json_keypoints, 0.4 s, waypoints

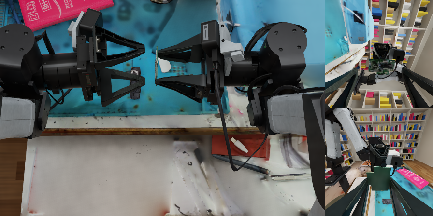R 320 -20 171, 2 100 0, 100 -2 -1, 45. L 328 25 163, 8 -100 -1, 9 0 100, 97. Camera -3 13 858, 35 -4 -94, -2 -100 3
{"right": {"points": [318.5, -140.0, 171.4, 287.6, -19.6, 171.6, 353.0, -20.5, 170.8]}, "left": {"points": [318.0, 144.5, 164.0, 333.1, 24.8, 221.1, 322.1, 25.0, 104.5]}}

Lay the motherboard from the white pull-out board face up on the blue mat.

{"right": {"points": [318.5, -139.0, 170.6, 290.7, -18.6, 170.9, 349.2, -19.3, 170.1]}, "left": {"points": [323.4, 121.9, 166.0, 329.5, 1.4, 223.5, 319.9, 2.4, 106.1]}}
